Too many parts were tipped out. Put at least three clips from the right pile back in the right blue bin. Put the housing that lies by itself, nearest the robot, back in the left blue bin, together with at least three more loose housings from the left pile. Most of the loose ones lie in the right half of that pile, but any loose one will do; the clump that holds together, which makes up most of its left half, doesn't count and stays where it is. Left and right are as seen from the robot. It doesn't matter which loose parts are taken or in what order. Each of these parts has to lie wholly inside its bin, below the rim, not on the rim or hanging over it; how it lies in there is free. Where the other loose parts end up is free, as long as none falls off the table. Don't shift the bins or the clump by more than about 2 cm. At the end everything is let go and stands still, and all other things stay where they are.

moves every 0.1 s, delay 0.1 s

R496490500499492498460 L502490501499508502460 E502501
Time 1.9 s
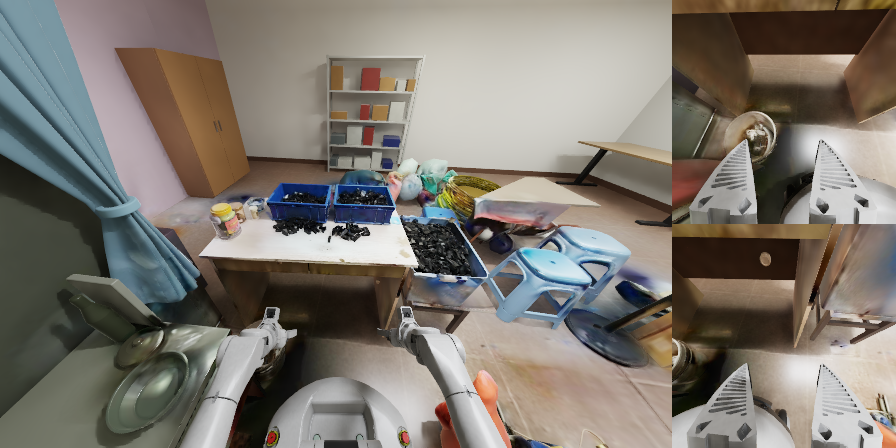C536 R565710347501587549600499498119e555604230 L444710347496587549600504501119e435603228 E500536

R493479501499484495460 L505479501499515505460
R495473502499481493460 L501473502499519507460
R497474502499481493461 L500474501498519507461
R497473503499481493469 L498474502498519507469
R498472503499481493492 L499471505499519507492
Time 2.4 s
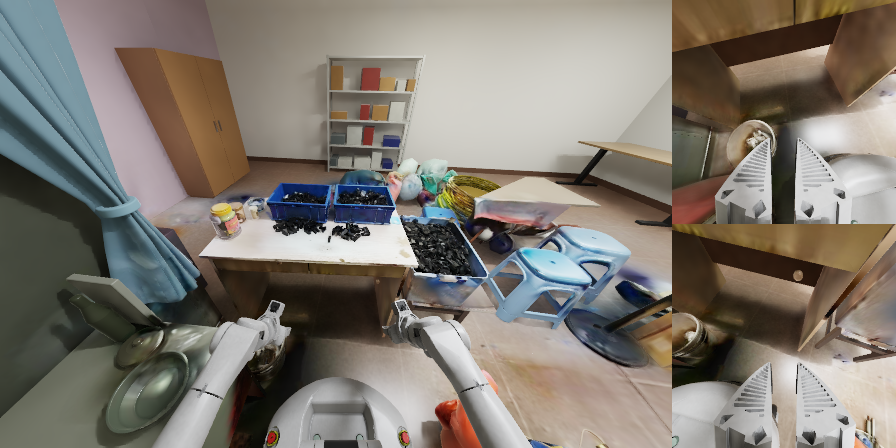C536 R559699347494588546595492529033e567605231 L449699346504588546595511470033e422600232 E500536

R498472504499481493500 L498471505499519507500
R498472504499481492500 L498472505499519507500
R498472505499481492500 L498471506499519508500
R499471506500481493500 L498471506499519508500
R500470507500481493500 L497470507500518507500
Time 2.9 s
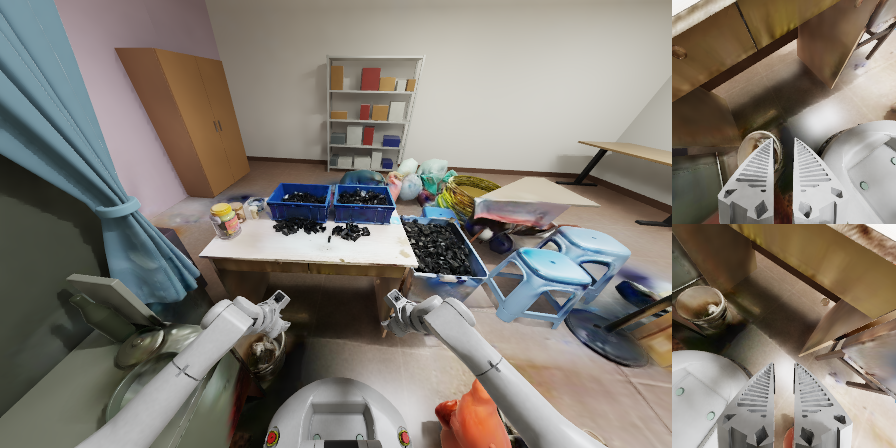C536 R555687347489590541581484557034e585602238 L452688346510590542580518443034e407591242 E500536

R498471505499481493500 L497470507500518507500
R497471506499481493500 L500471506499519507500
R497470507500481493500 L500470508499519507500
R497469508500481494500 L499468509500519506500
R496469508500481494500 L500468510500519506500
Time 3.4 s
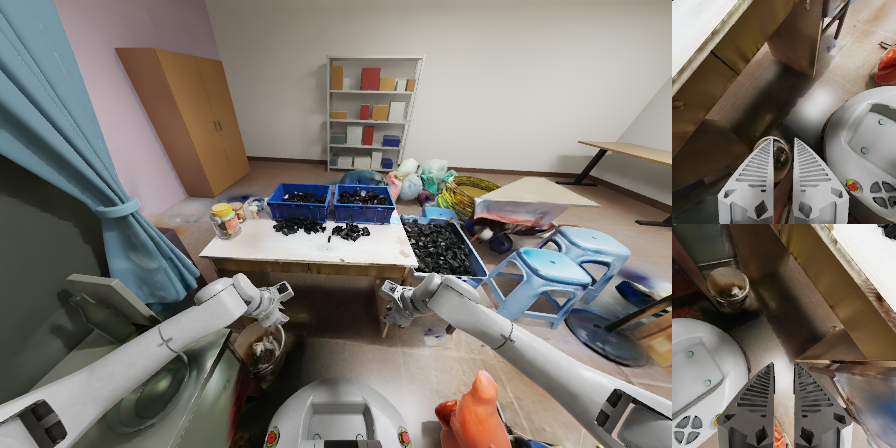C536 R551674348485593534555479581034e603593252 L454675346513593535554523419034e394576257 E500536

R495468509500481494500 L502469508500519506500
R495467510500481494500 L501466511501519506500
R497466514501481493500 L501466512501519507500
R496466514502481494500 L501467512501519507500
R495465514502481494500e510474526 L502465514501519506500
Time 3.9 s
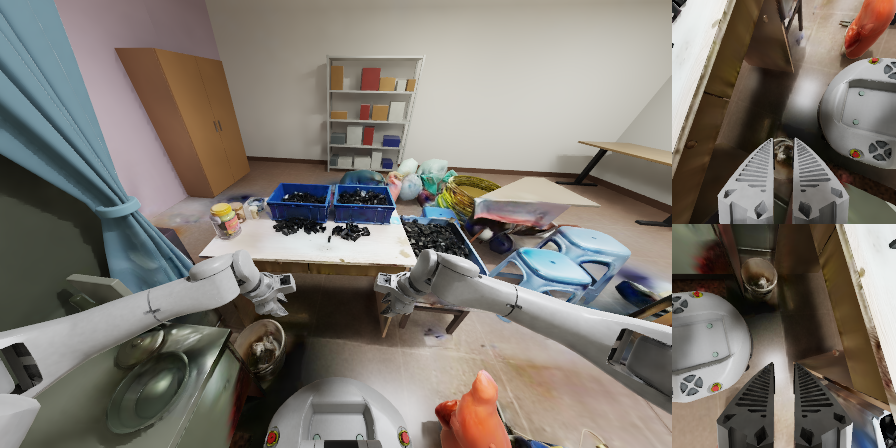C536 R546660348484595525519478596034e613578269 L456661346514595526518524405034e388558269 E500536

R495466511501481494500 L503466512501519506500
R492467509501481494500 L503467511501519506500
R493467510501481494500 L504467509500519505500
R492468509500481494500 L504468509500519505500
R493468510500481494500e502468527 L503470509500519506500
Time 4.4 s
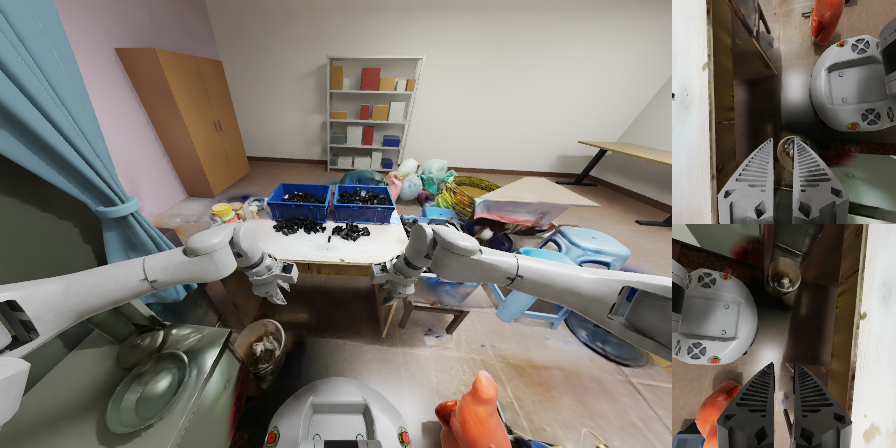C536 R542646349487597518484480597034e616566281 L458647347513597520483522404034e387545277 E500536

R491469509500481495500e501467527 L504470508500519506500e503473518
R492464512501481495500 L505470507500519506500e503467520
R492467509501481495500 L503463513501518506500
R491470506500480494500 L504463513501519506500
R491470506500481494500e495455527 L505462514501519505500
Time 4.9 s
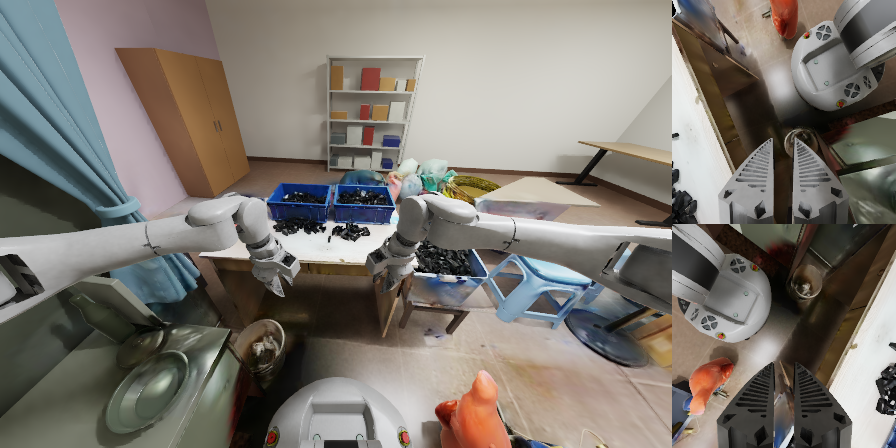C536 R539635350490599513453484587034e615554291 L460637346508599512453515413034e388534284 E500536

R490464510501481495500 L505460515502519505500
R489462513501481495500 L505461515502519505500
R491467507500480494500e488453522 L506461513501519505500
R490466509501480494500 L506462512501519506500e518452514
R489465510501480495500 L506463512501519506500
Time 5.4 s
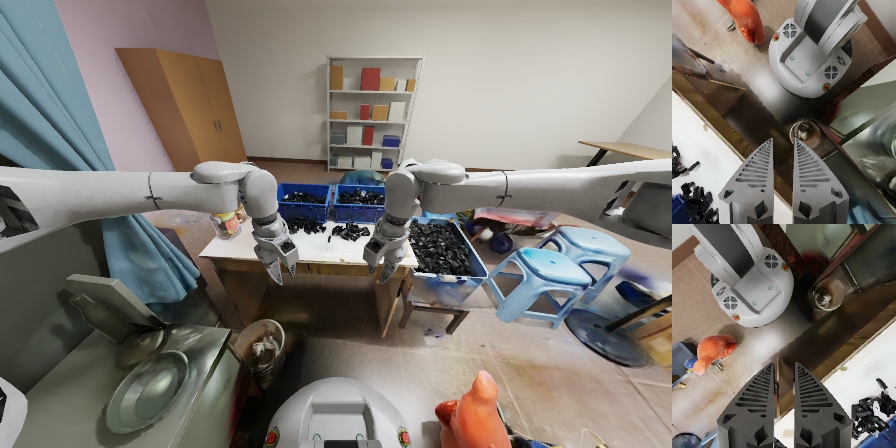C536 R534621350497600508426492567034e611535301 L461624347502600507426507433034e393514292 E500536

R494479505500488497500 L506473512502512503500
R498490504501496499500e496485504 L503487507502504501500
Re499493501 L500498500
hold
hold
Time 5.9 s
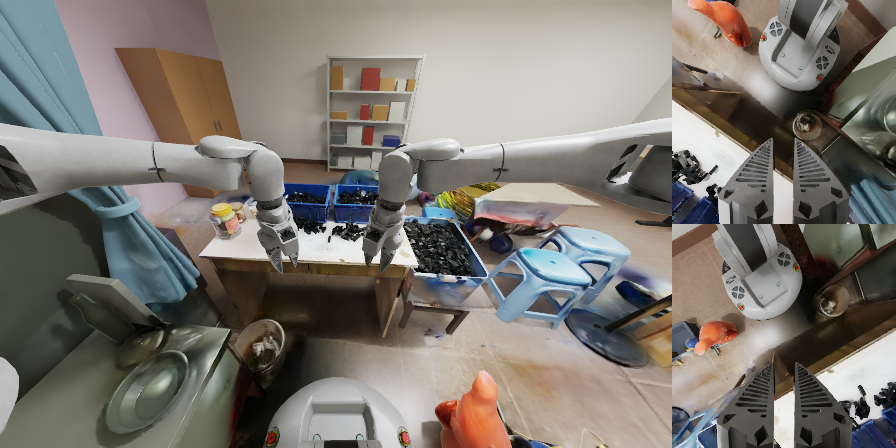C536 R533614353499600509417494556034e608525305 L463616350500600509417505444034e398504295 E500536

R499501498
R499501498
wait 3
B505500500
B510499500
B514499500
B519499500
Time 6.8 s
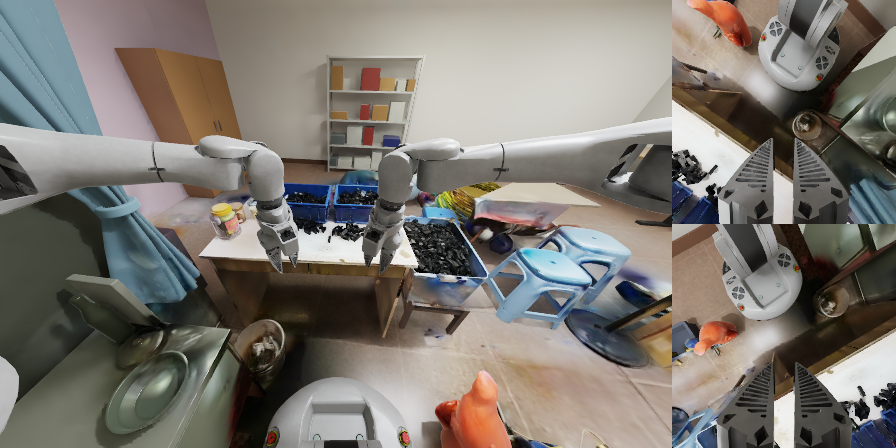C536 R532614352499600509417495556034e608524306 L463616351500600509418505444034e398504295 E500536

B521499500
B522499500
B522499500
B522498500
B522498500
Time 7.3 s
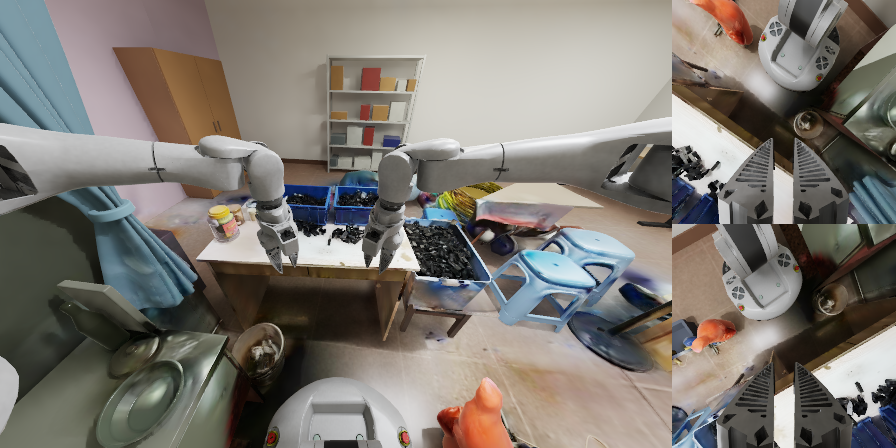C536 R535618353499600509417494555034e611528306 L465619351500600509418505443034e400508295 E500536

B522498500
B522498500
B523498500
B523497500
B523497500
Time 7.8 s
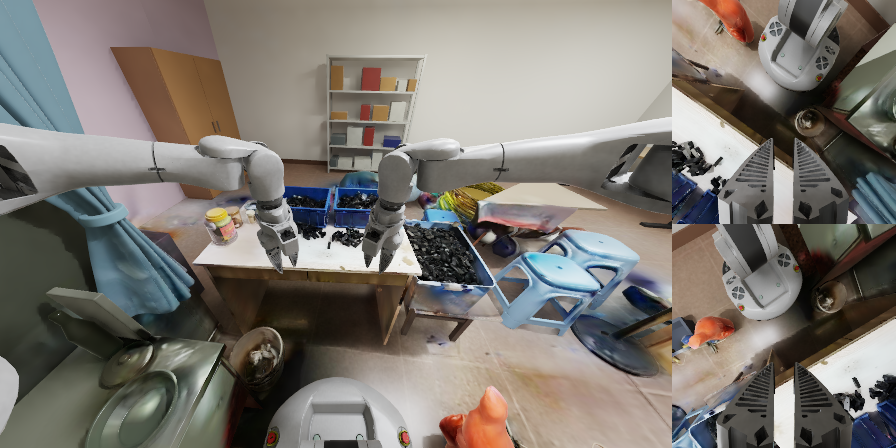C536 R530616351499600509417494556034e606526303 L460617349500600509417505444034e395506294 E500536

B523497500
B522497500
B522497500
B522497500
B522497500
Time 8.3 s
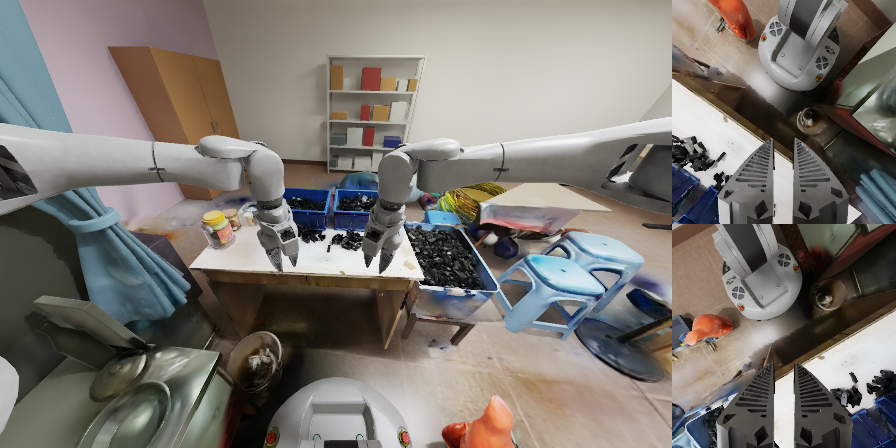C536 R532616353499600509417494555034e608526306 L462618351500600509418505443034e398506295 E500536

B522497500
B522497500
B522497500
B522497500
B522497500
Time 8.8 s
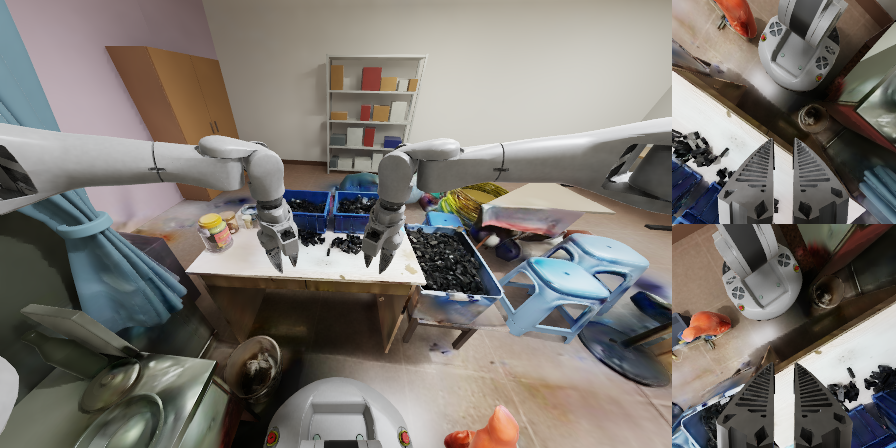C536 R534617353499600509417495556034e610527306 L464618352500600509417505444034e399507296 E500536

B522497500
B523497500
B523497500
B523497500
B523497500
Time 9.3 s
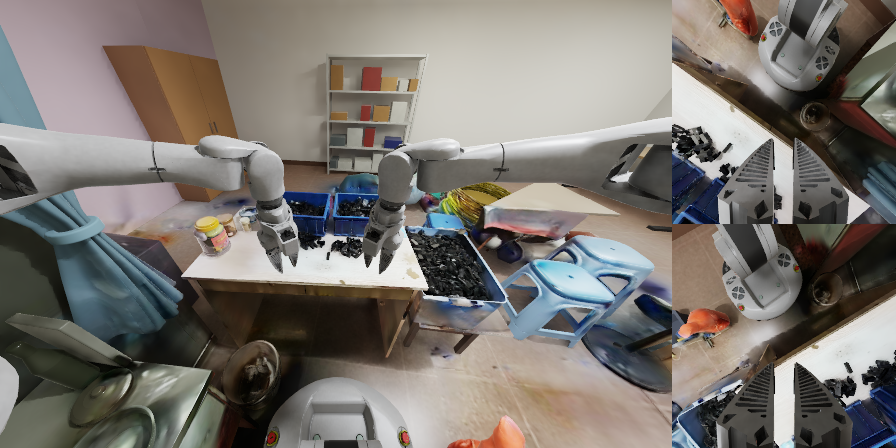C536 R533617354499600509418494557034e608527306 L463619353500600509417505445034e398507298 E500536

B522497500
B522497500
B522497500
B522497500
B522497500
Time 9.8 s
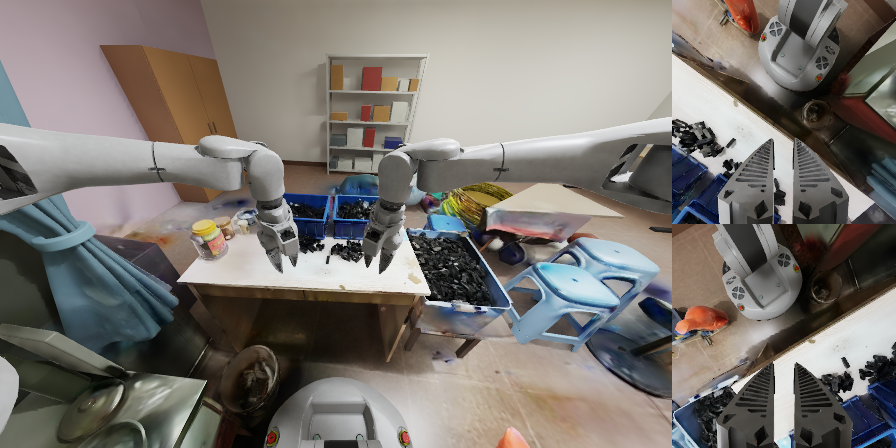C535 R531617358499600509417495556034e607527312 L461618357500600509418505444034e396506301 E500536

B522497500
B522497500
B522497500
B522497500
B522497500
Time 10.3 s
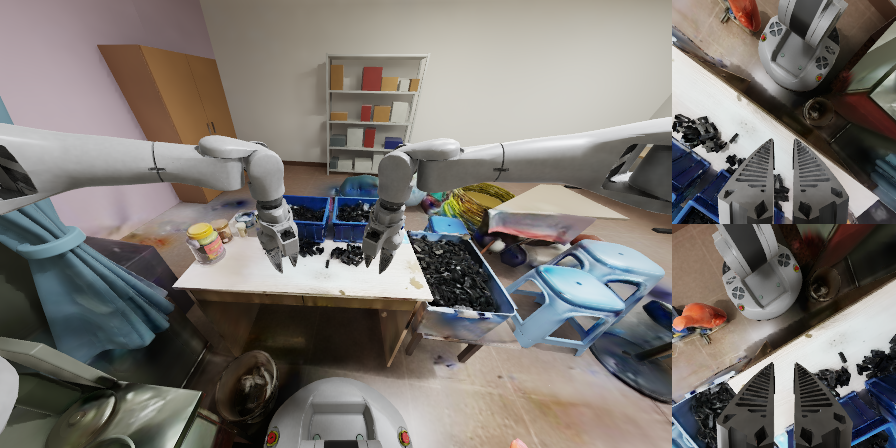C536 R532620352499600509418495557034e607530304 L462622351500600509417505445034e396510297 E500536

B523497500
B523497500
B523497500
B522497500
B522497500
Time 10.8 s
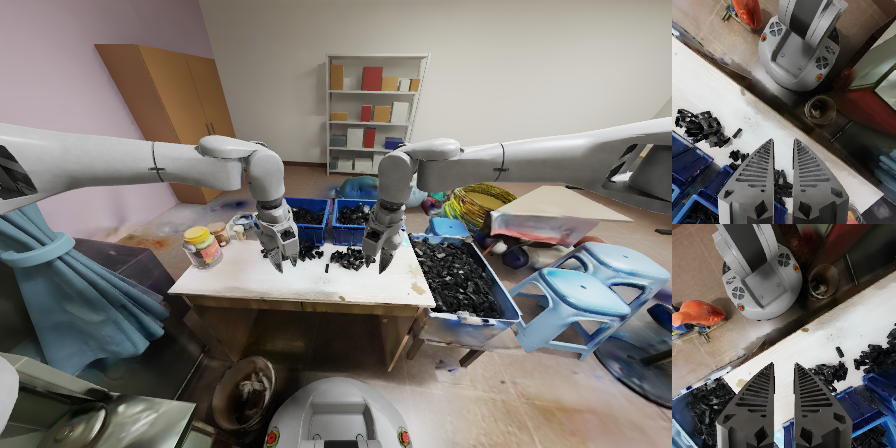C536 R532617355499600509418495556034e608527307 L463618353500600509417505444034e397507298 E500536

B522497500
B522497500
B522497500
B522497500
B522497500
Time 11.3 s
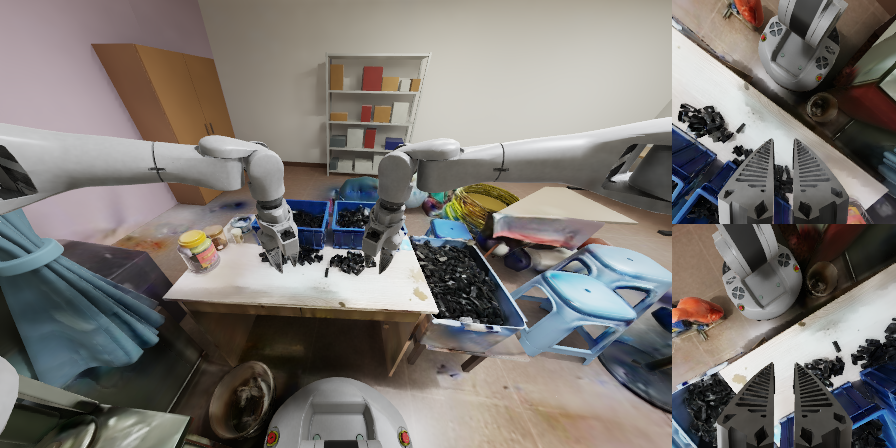C536 R533620353499600509418495557034e608530305 L463621352500600509417505445034e397510298 E500536

B522497500
B523497500
B523497500
B523497500
B522497500
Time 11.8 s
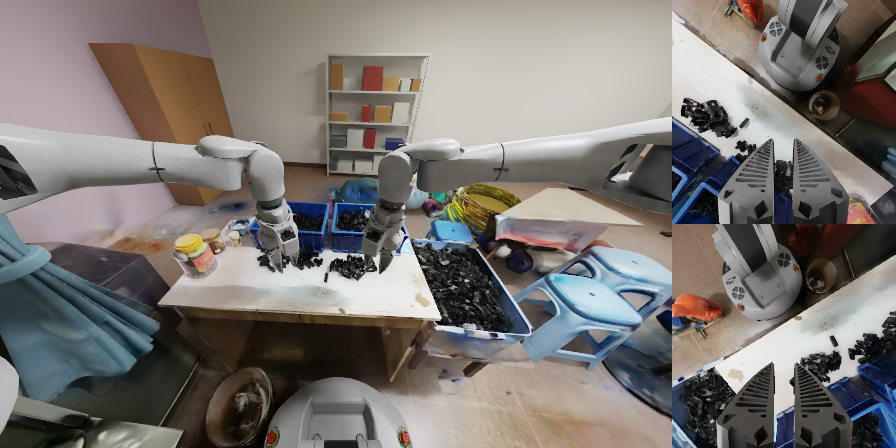C536 R532617353499600509417495556034e607527306 L462618352500600509417505444034e397507297 E500536

B522497500
B522497500
B522497500
B522497500
B522497500
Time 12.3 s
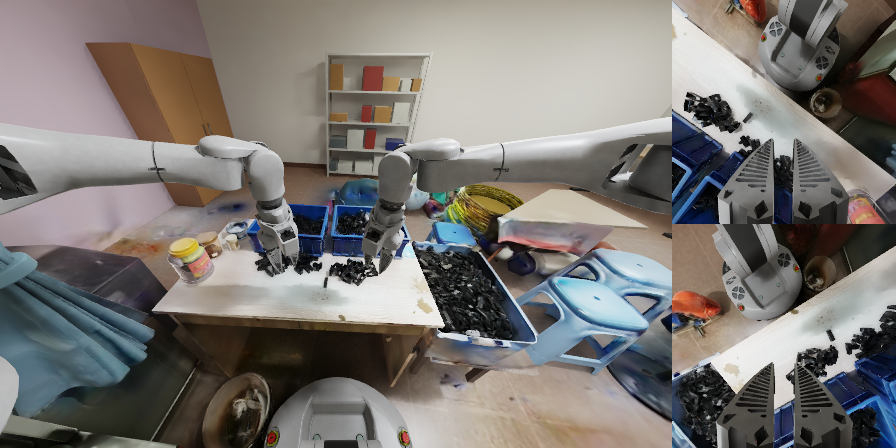C536 R534623354499600509417495556034e610533307 L465625352500600509417505444034e400513297 E500536

B522497500
B522497500
B523497500
B523497500
B523497500
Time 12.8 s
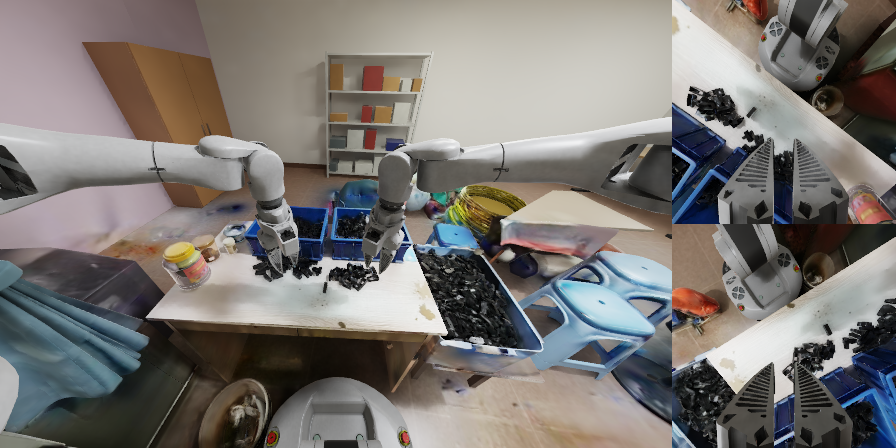C535 R531618350499600509417495556034e607528303 L462619349500600509417505444034e397507294 E500536

B522497500
B522497500
B522497500
B522497500
B522497500
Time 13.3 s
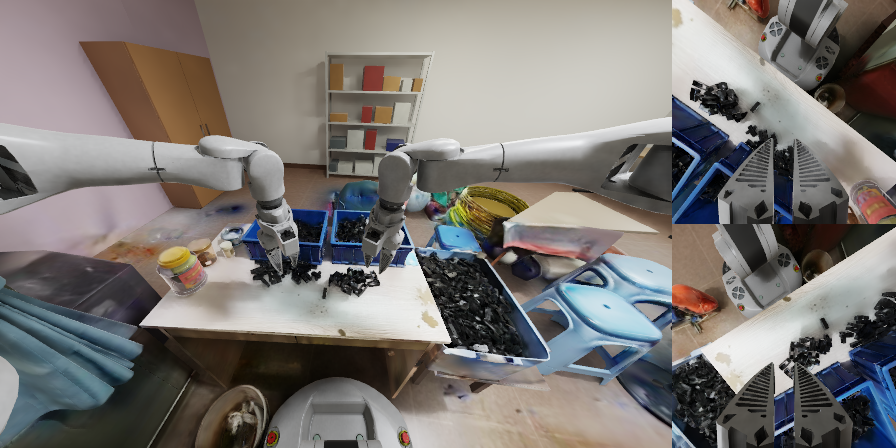C536 R534618353499600509417495556034e610528306 L464619351500600509418505444034e399508296 E500536

B522497500
B522497500
B522497500
B523497500
B523497500
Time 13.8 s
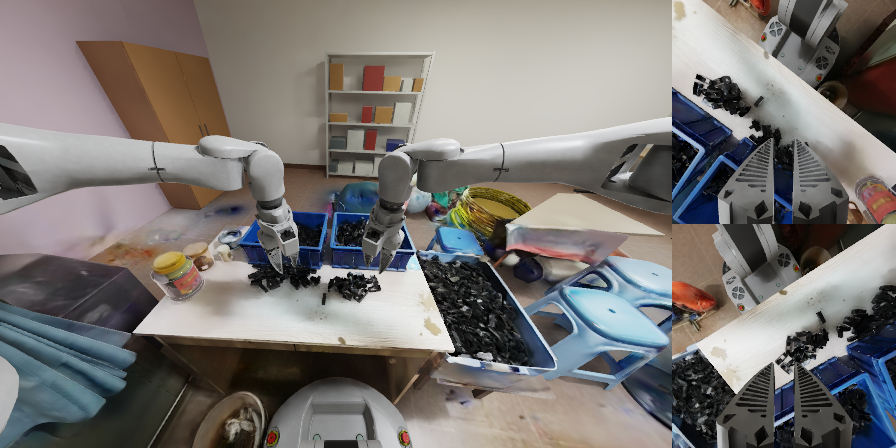C536 R530615348499600509418495556034e605525300 L460617347500600509417505444034e395505292 E500536

B523497500
B523497500
B522497500
B522496500
B522496500
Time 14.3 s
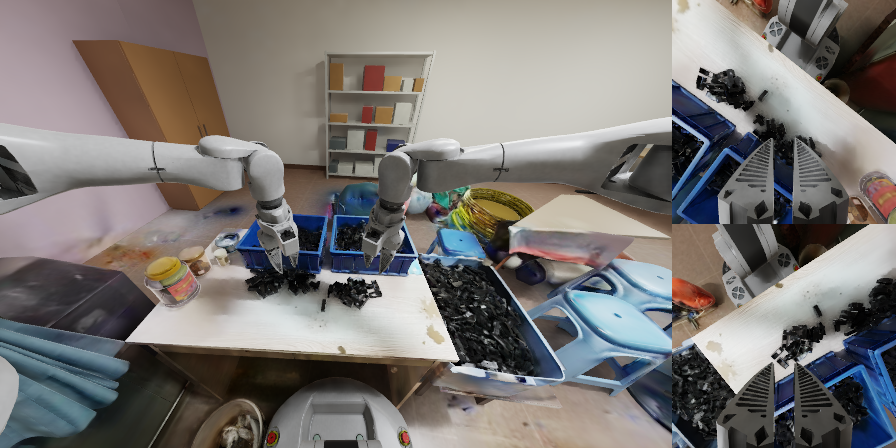C536 R533619352499600509417495556034e608529304 L463621351500600509417505444034e398509296 E500536

B522497500
B522497500
B522497500
B522497500
B522497500
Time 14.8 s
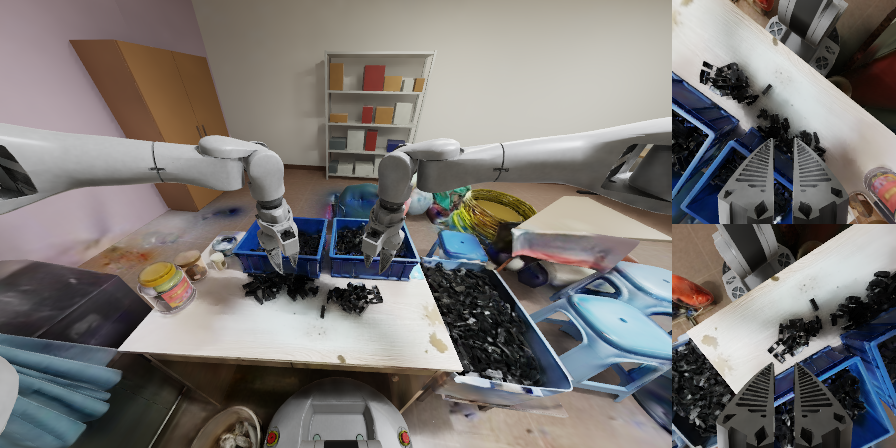C536 R532615349499600509417495555034e608525303 L462616347500600509418505443034e398504292 E500536

B522497500
B523497500
B523497500
B523497500
B523497500
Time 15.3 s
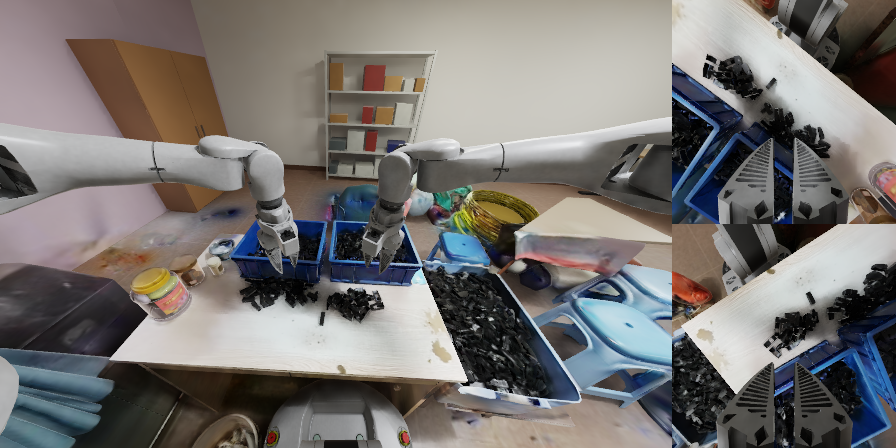C536 R532619353499600509418495557034e607529305 L462620352500600509417505445034e397509297 E500536

B522497500
B522497500
B522497500
B522497500
B522497500
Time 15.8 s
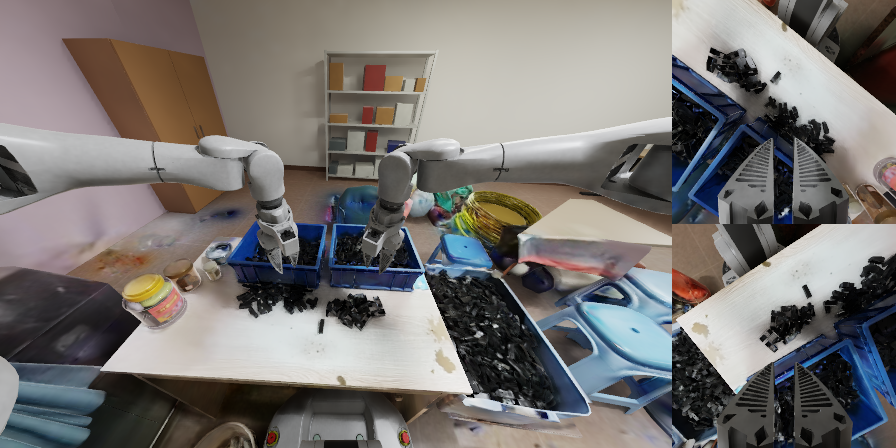C535 R531614352499600509418495556034e607524304 L462615351500600509417505444034e396504296 E500536

B517497500
B512497500
B508497500
B505498500
hold
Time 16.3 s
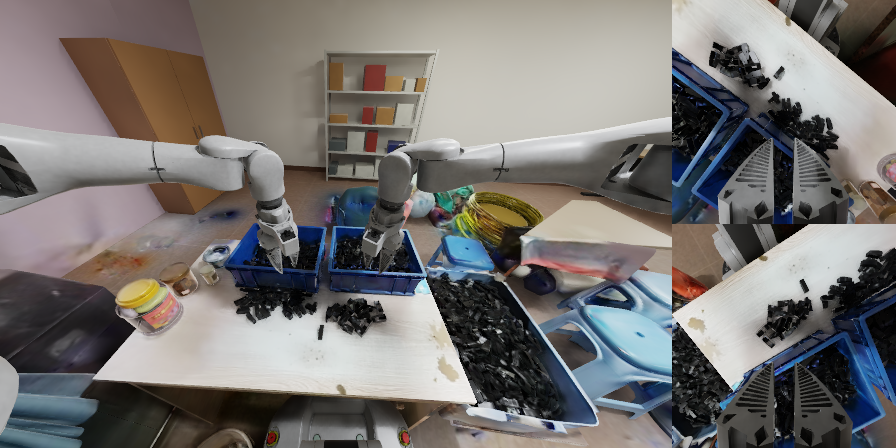C536 R536613349499600509417495556034e611523302 L466615348500600509418505444034e401503292 E500536

hold
hold
hold
R501503498499503500493 L503503497499503500491
R501506495499506500493 L507507493499505500491
R501509492499507500500 L508510490499506500495
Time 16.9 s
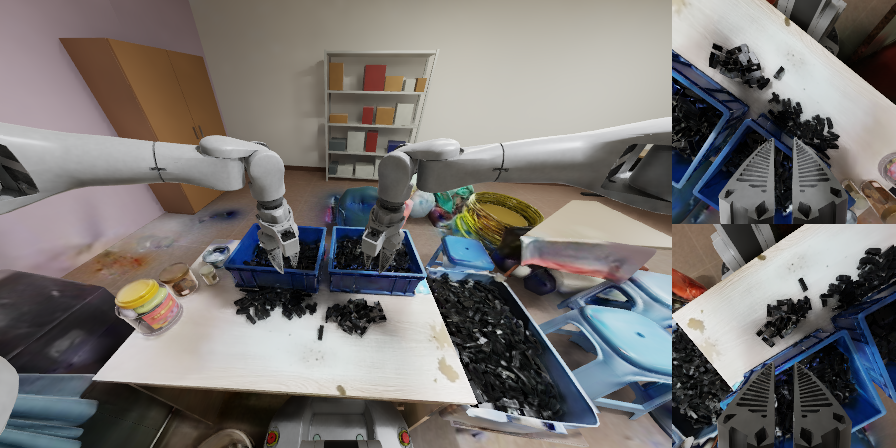C536 R536614349500600509419495559027e611522302 L467615347500600508416504446025e402502293 E500536

R500507493499504500500e498485501 L506508493500504500500e507488503
R500507494499504500500e498480501 L506507494500504500500e509484503
R499500501501506500500 L510500498501506499500
R500504497500507500500 L511504494500507499500
R501506494499506500500 L509507492499505500500e509489504
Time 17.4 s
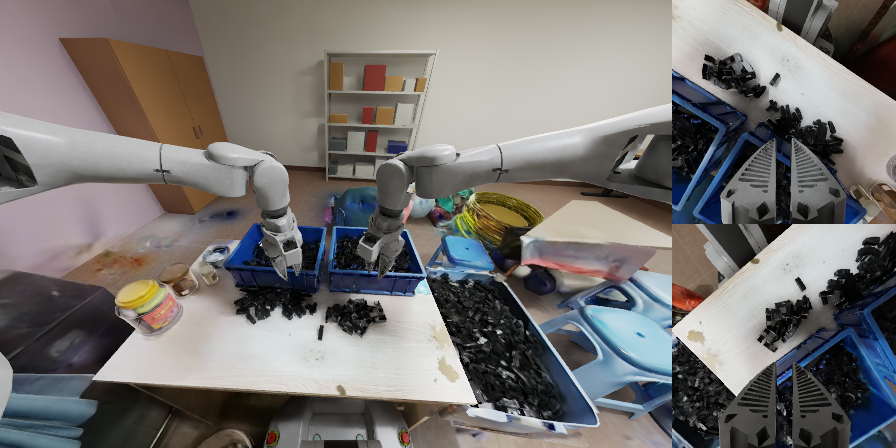C536 R536617347500600508425495566027e611519303 L470619343500600507412504452025e404499294 E500536

R501508493499506501500e498486501 L508509492500505500500e512486506
R500510492499506501500e497483501 L510503496501506500500
R500503498501506500500 L511504494500507500500
R500503497500505500500 L509507493500506500500
R501506494499506500500 L508509491500506500500e512490505
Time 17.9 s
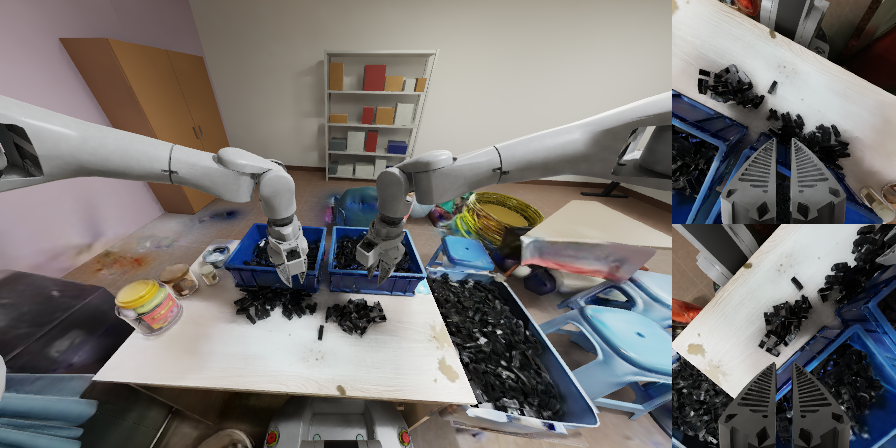C536 R537620344500600507432495574027e610515303 L474622339500600506408503460025e408496296 E500536

R500509493499507500500e496495502 L509510490499506500500e514488506
R500510492499507500500e496494502 L511504494500506500500
R501505496500505500500 L509505494500505500500
R501505496500505500500 L508508492499506500500
R501508494499507500500 L509510490499506500500e512494506
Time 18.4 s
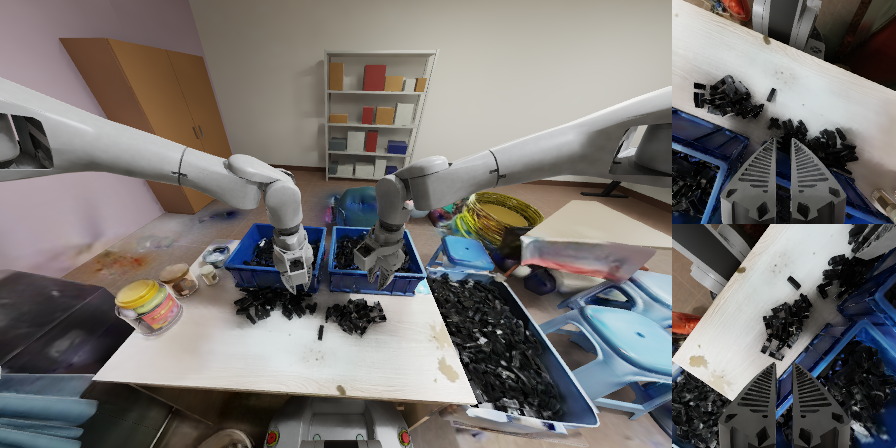C536 R537624341501600506441496580027e609515304 L477626335500600505405502468025e413493299 E500536

R500509492499507501500 L509511490499506500500e514493506
R499507493499506501500 L509505494500506500500
R500507493499506501500 L509506492500506499500
R499508494499506500500 L509508491500506499500
R500508493499507500500e498505502 L509510489499506500500e511499506
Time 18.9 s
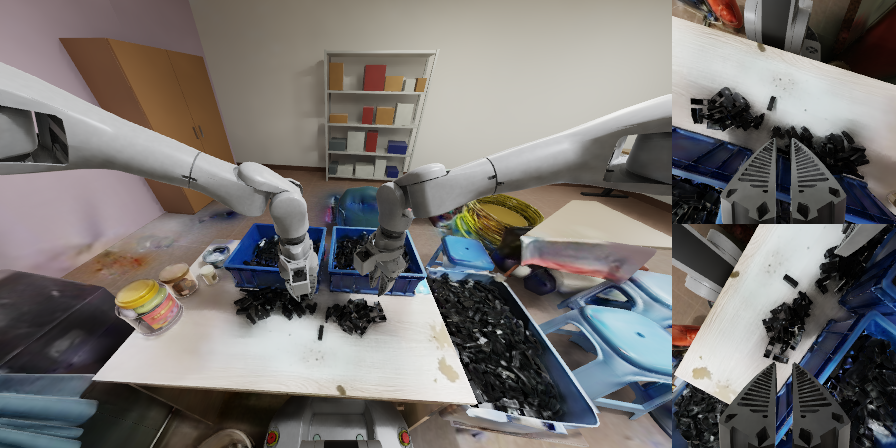C536 R538628338501600504451497587027e609517304 L481630331501600504403502478025e418492302 E500536

R499507494499506501500 L508509490499506500500e512498506
R499507494499506501500 L508507492499506500500
R499508493499506501500 L509508492499506500500
R500508492499507500500 L509510491500506500500
R500507493499506500500 L509509492500505500500
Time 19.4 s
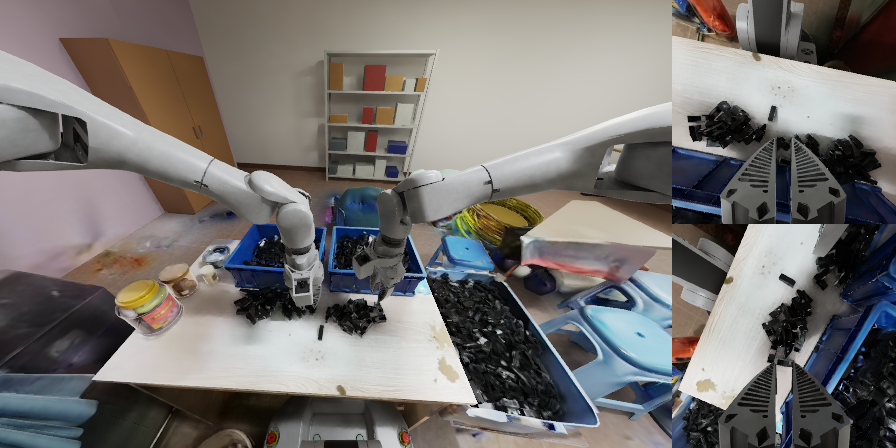C536 R538631336501600503460497592027e608520305 L484634326501600502401501486025e422493304 E500536

R500508494499506500500 L509508492499505500500
R500508493499506501500 L510509492499506500500
R500508493499506501500 L510509492500506499500
R500507493499506501500 L509508492500506499500
R499505495499504500500 L506505494499504500500
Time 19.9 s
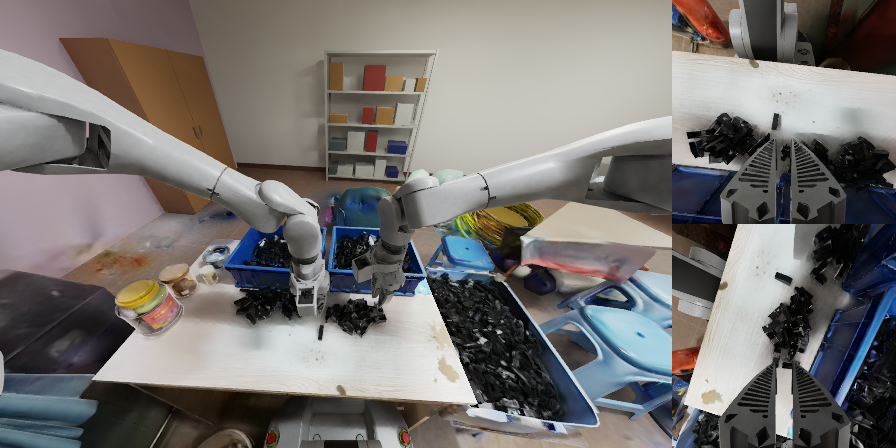C536 R539634333501600502470498595027e608525305 L488638323501600502400501495025e426495307 E500536

R500505495499503500500 L505505494499503500500
R499505496500504500500 L506506494500503500500
R499505496500505501500 L507506493500504499500
R500505495499504501500e499499501 L507506494500504499500
R500505496499503500500e498496502 L506506495499504500500
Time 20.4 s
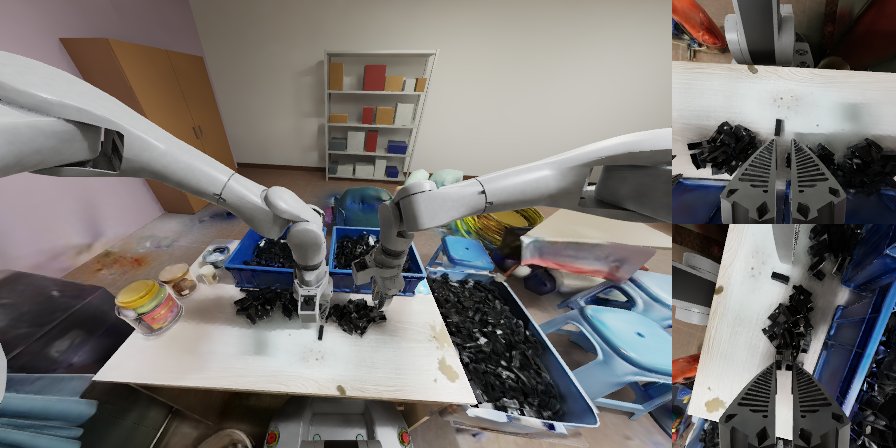C536 R539637331501600502477499597027e608528305 L490640320501600501400501500025e428496308 E500536

R500503500500503500500 L505505494499504500500
R499502499 L505504496
R499502499 L504503498
R499503499499502500500 L504503498
R499504499e498496502 L504504499500502499500
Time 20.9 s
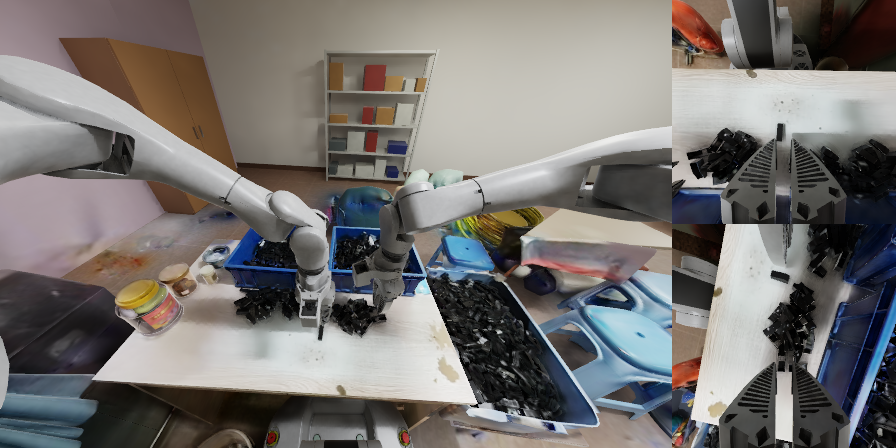C536 R539638331501600501480499598027e607527305 L491642318500600500400500503025e430497309 E500536

R499504499500502501500e498494502 L504504499
R499503500 L503504499
R499502501500501500500 L502504499
R500503498 L502504500
R500504498500502500500 L502504500
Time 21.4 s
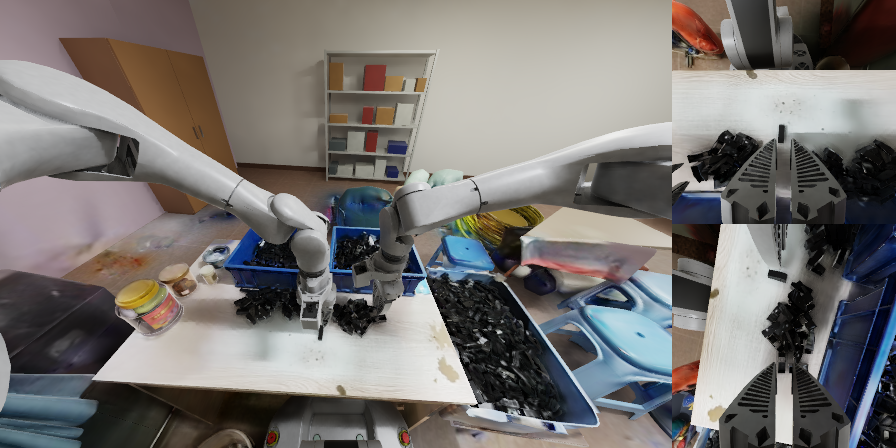C536 R539640331501600501482499598027e607526306 L492643318501600500400501505025e431498310 E500536

R500504498 L502504500
R499503498e497492502 L501504500500501500500
R499503498499501501500e497489503 L501504500
R498500503 L501504500
R498501502500501500500 L502504499
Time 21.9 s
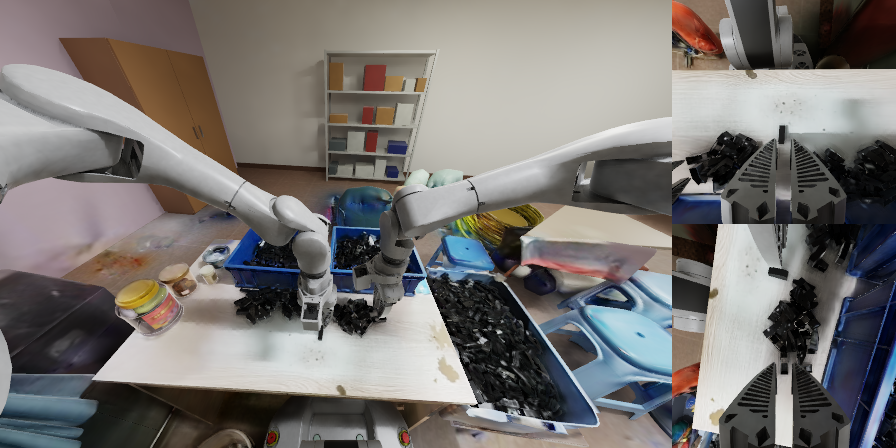C536 R539642330500600500484500599027e606525306 L492644318500600500400500505025e432499310 E500536

R499503499 L502503500
R499503499 L502503500500501499500
R498502499500502501500e498494502 L502503500
R499503499e497492502 L501504499
R499500503 L501503499
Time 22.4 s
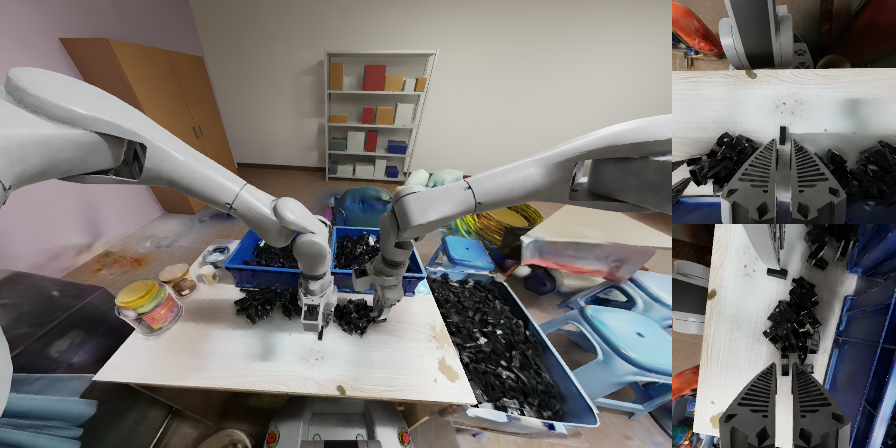C536 R539643329500600500487500599027e605524307 L493645317501600500400501506025e432499311 E500536

R498499502 L501502500
hold
hold
hold
hold
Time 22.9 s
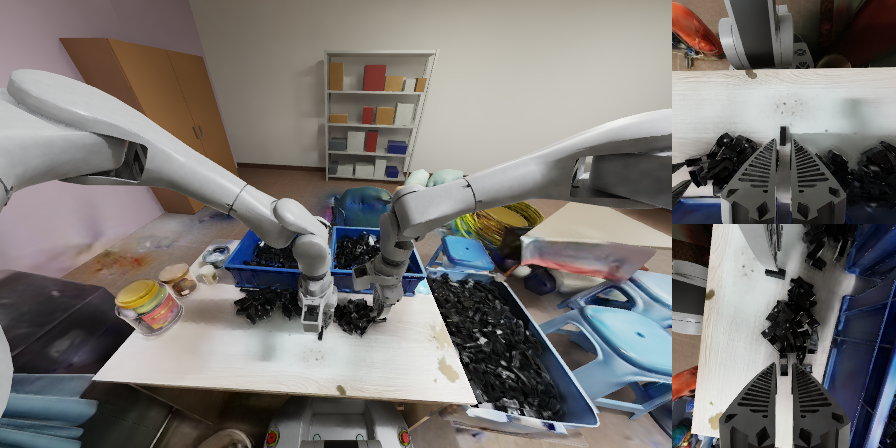C536 R539643330500600500487500599027e605524307 L493646317501600500400501506025e432500311 E500536

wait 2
R499505500 L500505500500501501500
R498510500 L500509500
R499513498 L500511499
R499514498 L501511499
R500514499e495503503 L501511500
R500514500e495502503 L500511501
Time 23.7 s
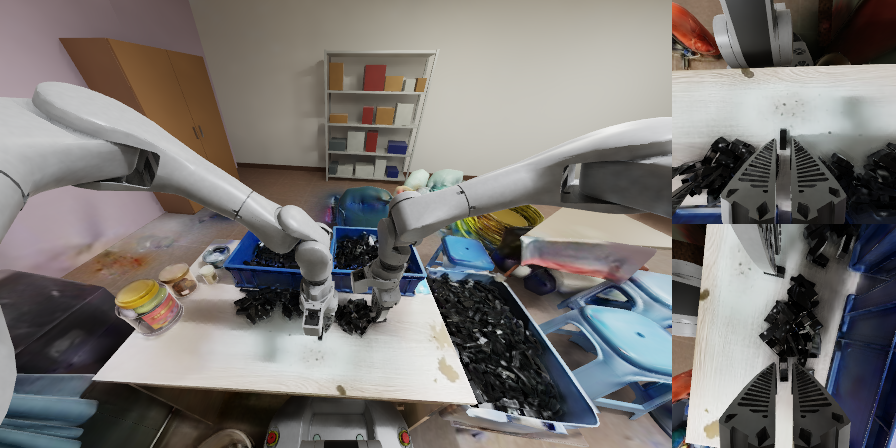C536 R538648329500600500487500599027e604526307 L493650317500600500400500508025e434503312 E500536

R499512500 L500511501
R499512500 L500511500
R501511498 L500509500
R501509499 L500507501
R501505501500499500472 L501504502501500500475
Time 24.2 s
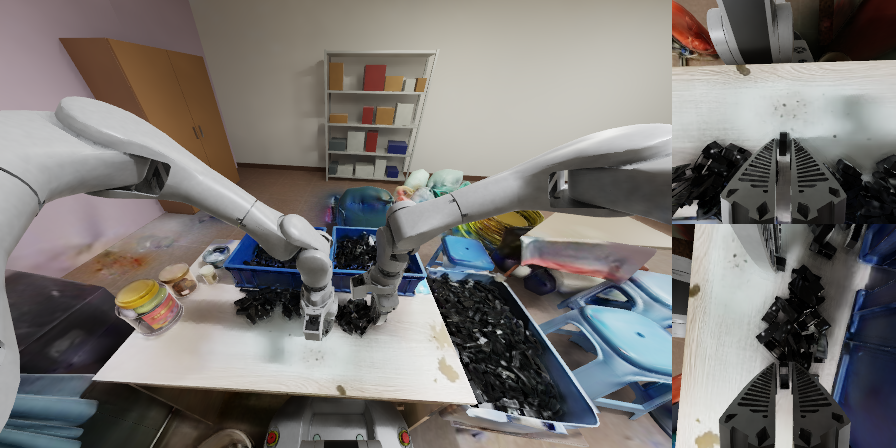C536 R538653329500600500487500599027e603528308 L493655317500600500400500508025e435506313 E500536

R500503501500499500472 L501502501501500500475
R500501500500500500483 L500499501501500500489
R500501500501500500483 L500499502501499500489
R500501500501500500483 L500499502500499500489
R500491500 L499488501
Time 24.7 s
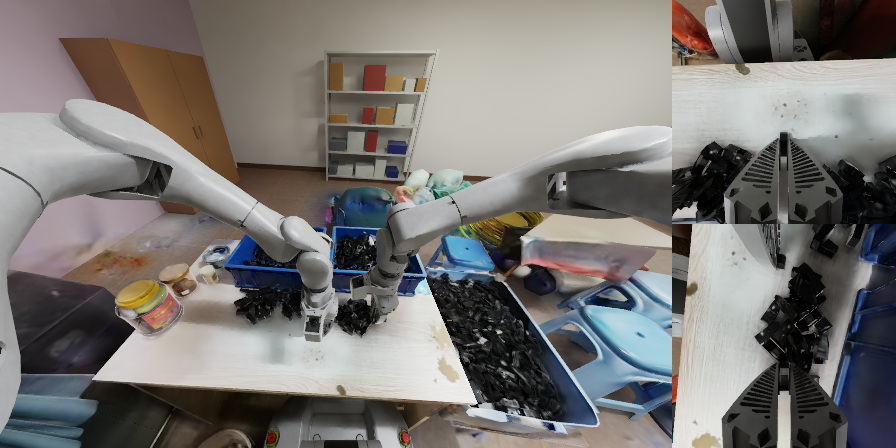C536 R538654329500600500487500599018e603527308 L493656317500600500400500508012e435506313 E500536

R500481500 L499478501
R500466505 L495465509
R501458508e502468499 L490457516
R501458514 L482456529
R502461516 L476459537e476480484
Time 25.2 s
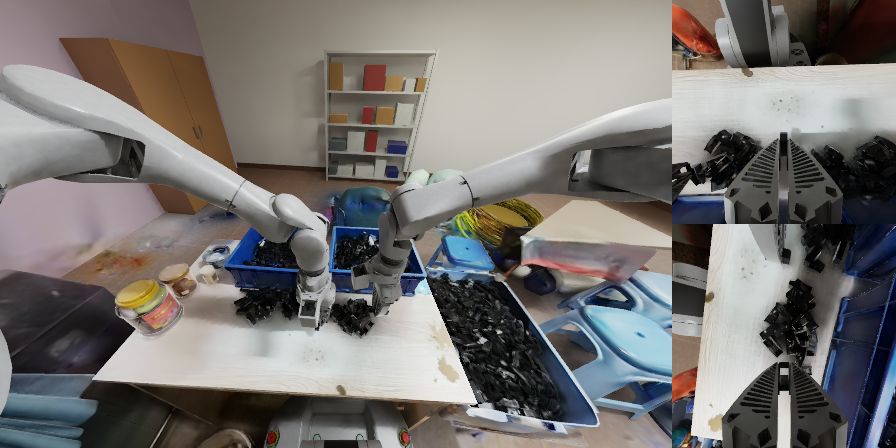C536 R538639331500600500487500599018e604518307 L489641322500600499400500508012e430497309 E500536

R502464516 L474461542e478484485
R503464519 L474462541
R502478514 L484476526
R501492508 L495489510
R501499502 L500496500
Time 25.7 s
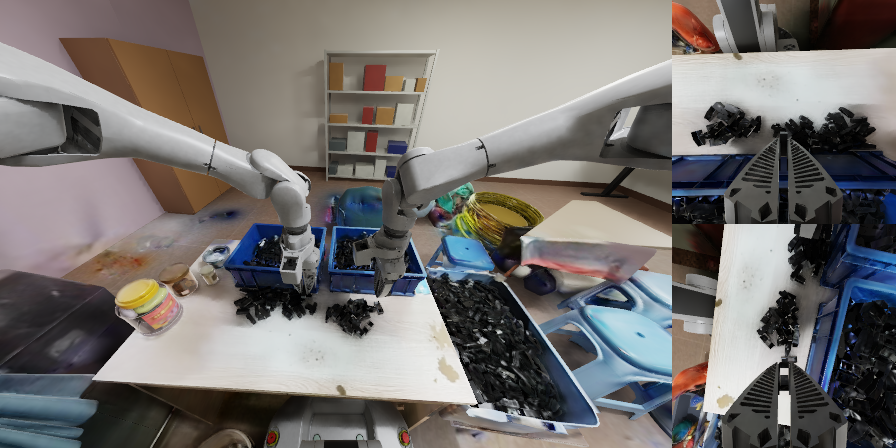C536 R539627336500600500487500599018e604509306 L480628336500600500400500508012e423491304 E500536

R501499502 L500497500
R501499502 L500497500
L501497500
L501498500
hold
hold
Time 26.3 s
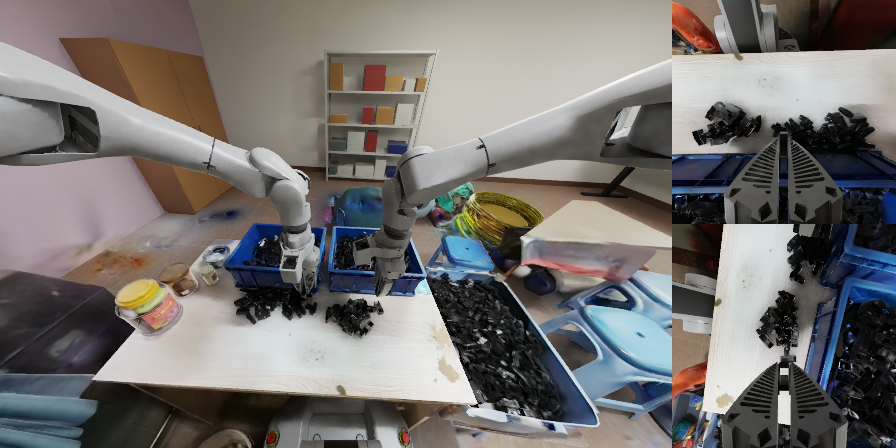C536 R539626337500600501487499599018e604508306 L480628336500600500400500507012e423491304 E500536

hold
R501490506500494500490 L491489509
R502480512500489500490 L481479518501500500490
R501469523502486500490 L477471530502500499490
R501465529502484500490 L478468534
R500474525502488501490 L487477527502499499490
R499486518502493501490 L496488518
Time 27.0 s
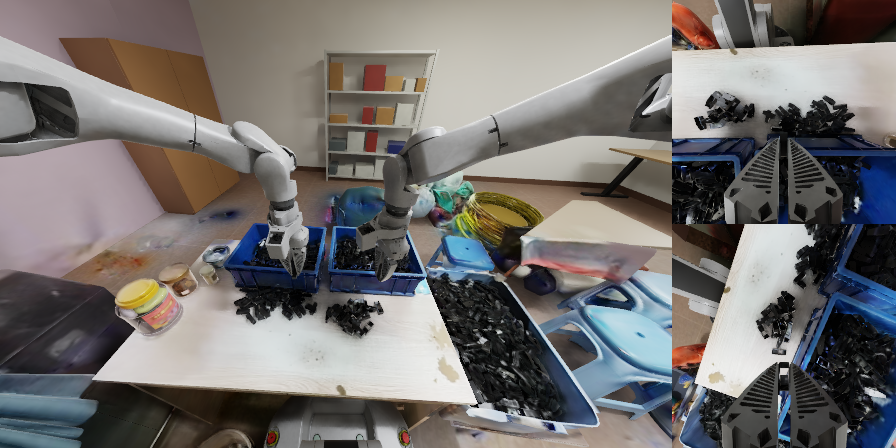C536 R540615345500600501467499594018e605500303 L472616347501600501400501508012e420487301 E500536

R500492513501495500490 L500494513
R500493514500495500490 L501495512
R500493514500496500490 L501496511
R500495509 L501498507e509496503
R500500509500495500490 L500502507e509498503
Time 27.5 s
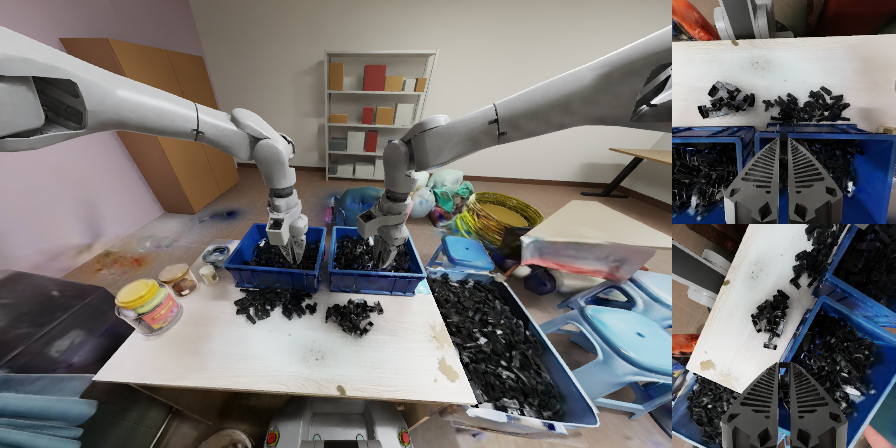C536 R540611352499600502459497591018e604499303 L471613353502600503400501507012e423487301 E500536

R501503512501491500490 L502502511501501499490
R500505512501491500490 L502503512
R500507510500492500490 L500507511
R500509511500491500490 L500509511
R500510510500491500490 L501510510
